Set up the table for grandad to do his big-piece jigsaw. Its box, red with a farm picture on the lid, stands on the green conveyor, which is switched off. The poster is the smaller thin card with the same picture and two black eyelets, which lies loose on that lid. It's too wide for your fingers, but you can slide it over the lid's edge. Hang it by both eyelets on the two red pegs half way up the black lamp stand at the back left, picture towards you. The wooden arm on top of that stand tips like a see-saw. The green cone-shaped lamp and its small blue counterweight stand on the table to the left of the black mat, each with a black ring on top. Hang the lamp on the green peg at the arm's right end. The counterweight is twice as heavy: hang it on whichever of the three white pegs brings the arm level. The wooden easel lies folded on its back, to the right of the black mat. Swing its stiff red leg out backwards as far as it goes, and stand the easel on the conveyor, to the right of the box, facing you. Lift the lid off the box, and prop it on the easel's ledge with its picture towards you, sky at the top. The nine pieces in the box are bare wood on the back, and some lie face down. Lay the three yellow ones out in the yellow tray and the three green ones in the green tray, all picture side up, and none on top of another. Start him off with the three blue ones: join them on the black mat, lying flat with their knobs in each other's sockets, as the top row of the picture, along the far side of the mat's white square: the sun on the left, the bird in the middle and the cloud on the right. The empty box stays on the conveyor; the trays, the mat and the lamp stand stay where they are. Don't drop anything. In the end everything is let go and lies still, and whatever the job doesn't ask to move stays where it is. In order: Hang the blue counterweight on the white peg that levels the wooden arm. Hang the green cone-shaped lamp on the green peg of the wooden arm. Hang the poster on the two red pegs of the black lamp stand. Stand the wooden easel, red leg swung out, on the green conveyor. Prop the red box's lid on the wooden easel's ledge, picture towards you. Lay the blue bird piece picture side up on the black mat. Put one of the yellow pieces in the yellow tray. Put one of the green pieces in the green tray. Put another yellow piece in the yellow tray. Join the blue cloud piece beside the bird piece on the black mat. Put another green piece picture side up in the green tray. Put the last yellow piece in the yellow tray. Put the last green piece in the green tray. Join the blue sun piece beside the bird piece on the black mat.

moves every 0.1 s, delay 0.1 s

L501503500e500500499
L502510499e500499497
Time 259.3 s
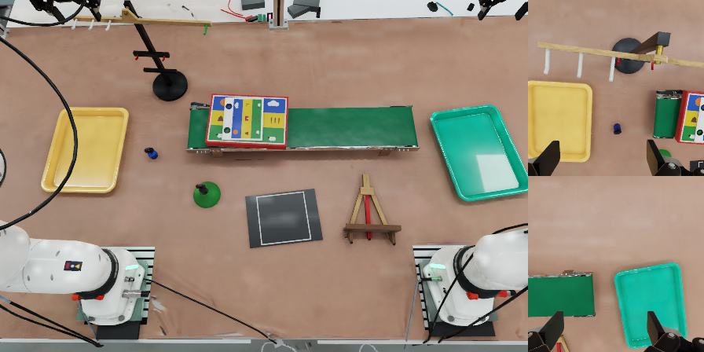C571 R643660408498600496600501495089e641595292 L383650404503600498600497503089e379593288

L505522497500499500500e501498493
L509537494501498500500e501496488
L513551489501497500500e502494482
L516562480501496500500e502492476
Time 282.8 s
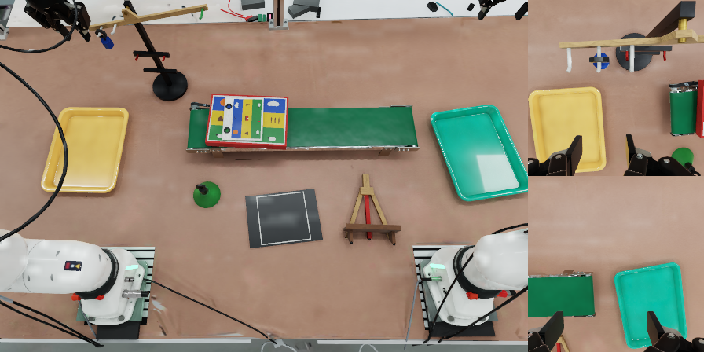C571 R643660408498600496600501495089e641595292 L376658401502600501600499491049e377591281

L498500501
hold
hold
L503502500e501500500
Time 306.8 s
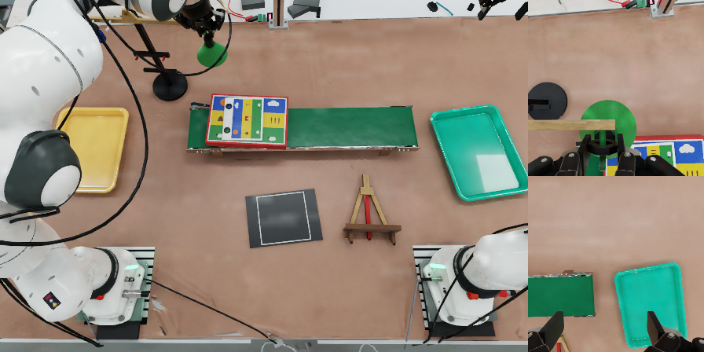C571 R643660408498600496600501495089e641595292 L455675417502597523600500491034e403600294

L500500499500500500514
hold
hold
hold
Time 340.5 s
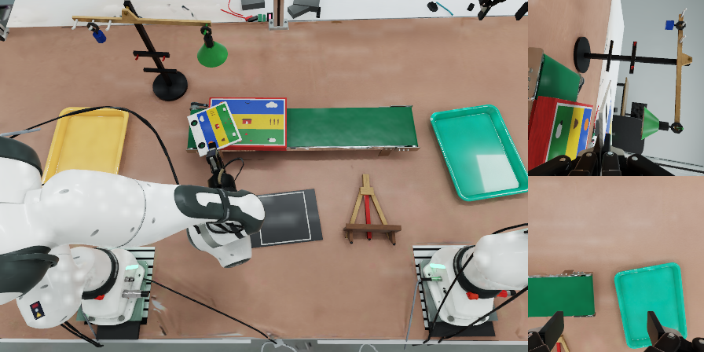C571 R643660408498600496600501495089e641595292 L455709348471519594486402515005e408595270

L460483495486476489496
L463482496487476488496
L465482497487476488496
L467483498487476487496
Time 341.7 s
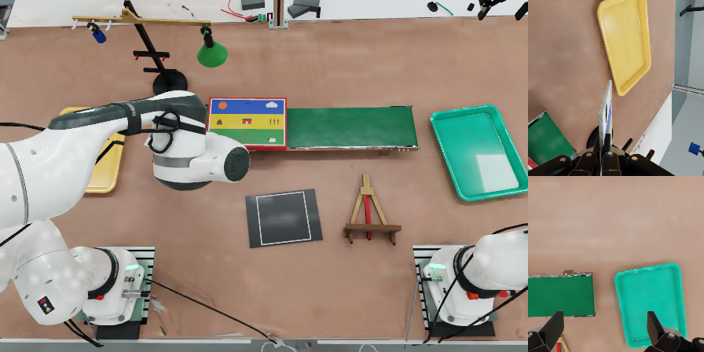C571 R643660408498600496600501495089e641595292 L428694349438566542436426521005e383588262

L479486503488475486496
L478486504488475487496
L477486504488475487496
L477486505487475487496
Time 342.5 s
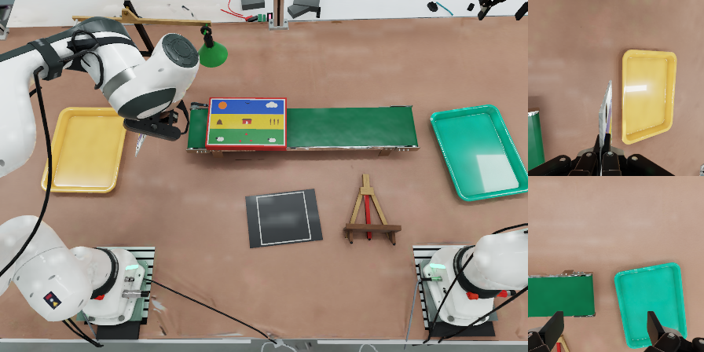C571 R643660408498600496600501495089e641595292 L413687355451587499413451499005e377588263

L478487510486475487496
L479490512485476487496
L480492514485476487496
L480495516485476487496
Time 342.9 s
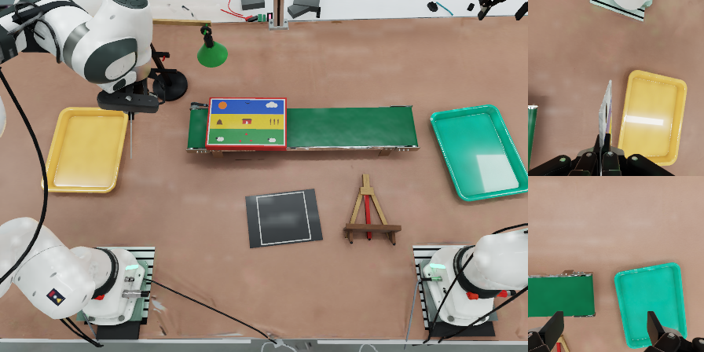C571 R643660408498600496600501495089e641595292 L404682358468593481408465484005e376588266

L480496518484476487496
L478497519484477486496
L477497521484477486496
L476498522485477486496
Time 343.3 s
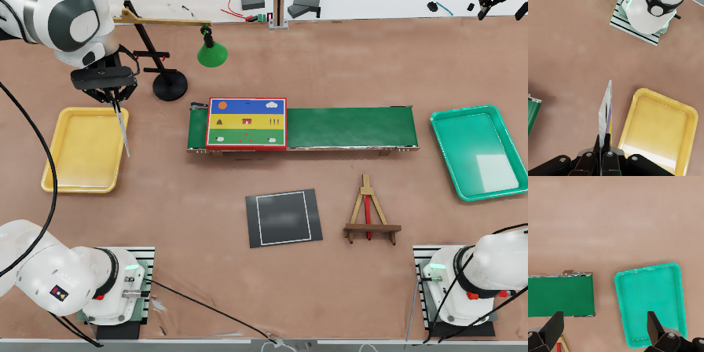C571 R643660408498600496600501495089e641595292 L395681363488593465409476467005e376589272

L475499522485477485496
L474500523485478485496
L473501524485478484496
L473502526485479484496
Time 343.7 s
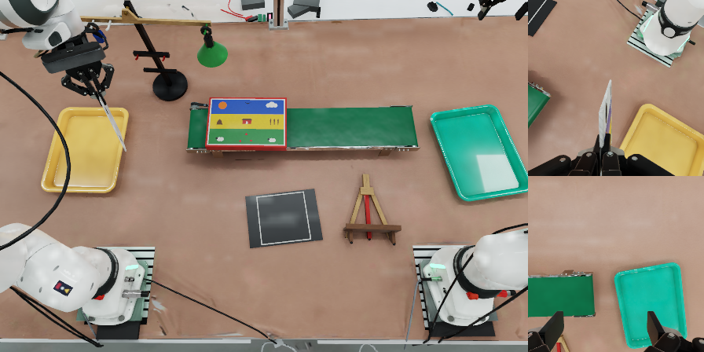C571 R643660408498600496600501495089e641595292 L386680367509589456414485452005e377591280

L472503528485479484496
L474506530485480484496
L476509532486480483496
L479514535486481482496
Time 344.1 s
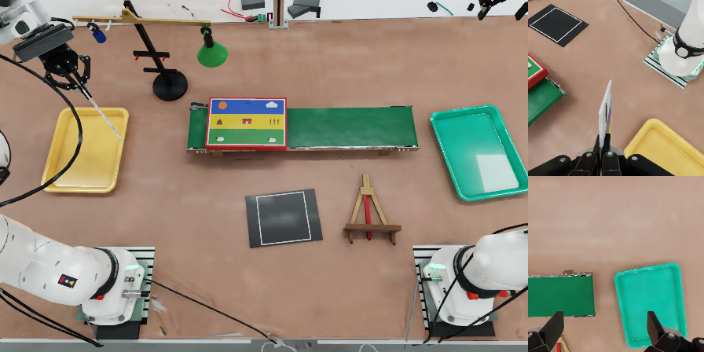C571 R643660408498600496600501495089e641595292 L375680372534581452424493435005e377595293

L481518537487481482496
L485524539487482481496
L487528540488482481496
L493532542489483480496
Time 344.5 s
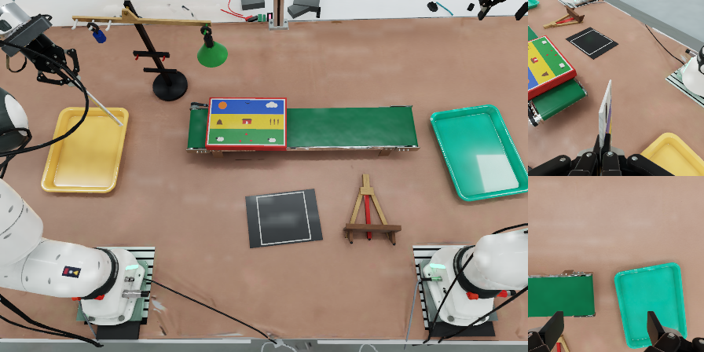C571 R643660408498600496600501495089e641595292 L368685382561566455440501420005e372606310

L497535543489484479496
L502526532490489485496
L507525532490489485496e471544532
L513524534490488485496e472543527
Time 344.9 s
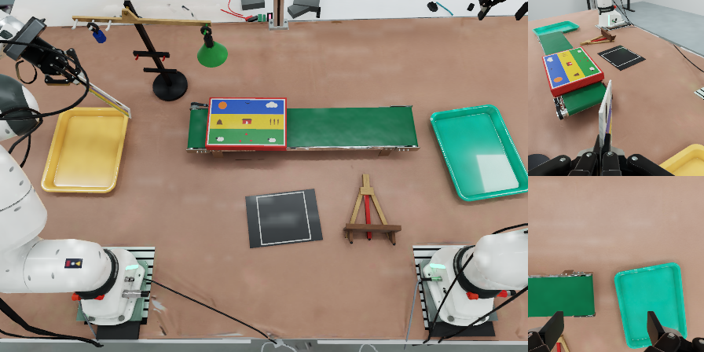C571 R643660408498600496600501495089e641595292 L365695392576552462453505412004e365617321

L515517531491489486496
L517521532491489485496
L519524533491489484496
L522525533491489484496
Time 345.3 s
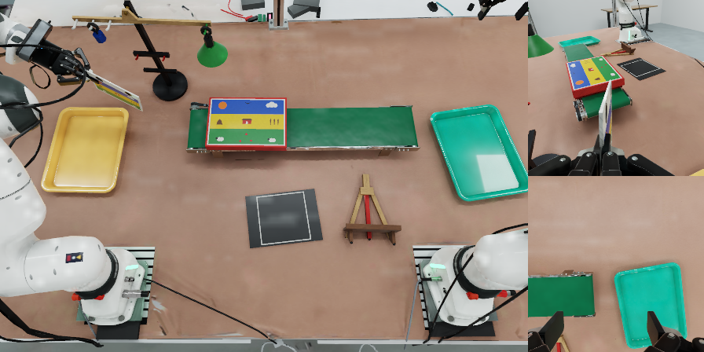C571 R643660408498600496600501495089e641595292 L369699399585542469463506407004e360624325

L525527534491489484496
L527528535491489485496
L527527536491489485496
L522522529492491488496
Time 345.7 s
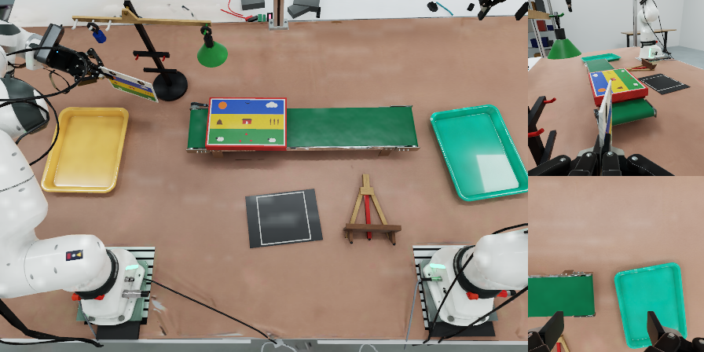C571 R643660408498600496600501495089e641595292 L376707409594527478476506403004e357634330

L519520526493492489496
L516516524494493490496
L514514522494493491496
L513512520494494491496
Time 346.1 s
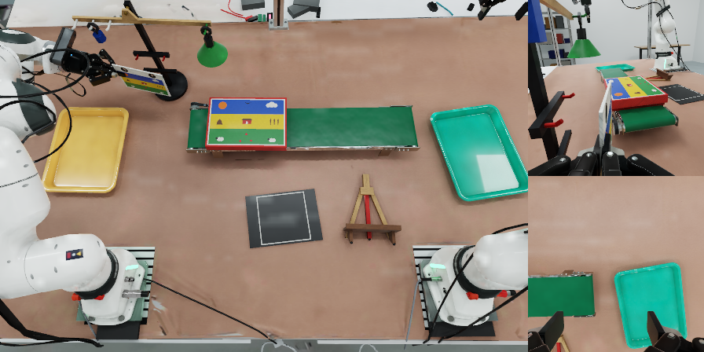C571 R643660408498600496600501495089e641595292 L381712415597520483482505402004e356639333

L511512517494495492496
L510511515495495492496
L508510514495496493496
L508509513495496493496
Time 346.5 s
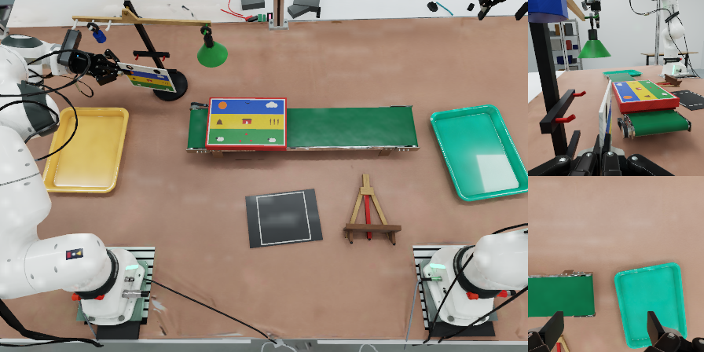C571 R643660408498600496600501495089e641595292 L384714418598515487486504401004e355643334

L508508513495496493496
L508509513495496493496
L506508511495497494496
L505507509496498495496
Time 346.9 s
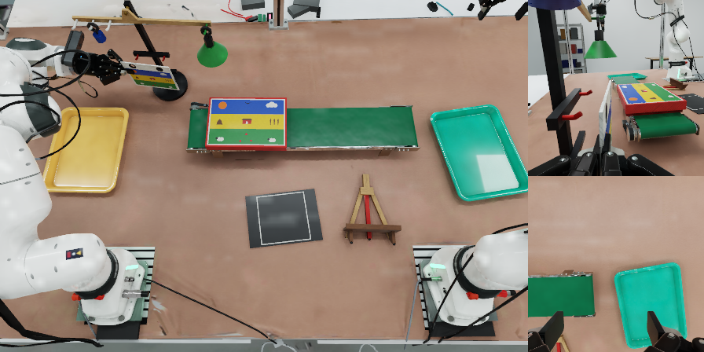C571 R643660408498600496600501495089e641595292 L386716420599512489488503401004e355644334

L503505508496498495496
L503504507496498496496
L502504507496498496496
L503504506496498496496
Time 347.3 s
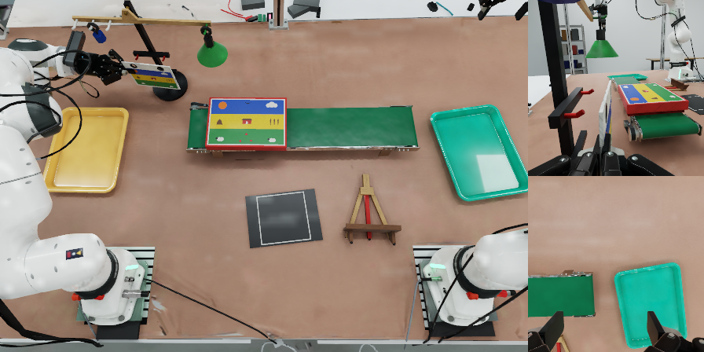C571 R643660408498600496600501495089e641595292 L386716421599511489489503401004e355646335

L502504505496499496496
L502504503498500497496
L501502501
hold
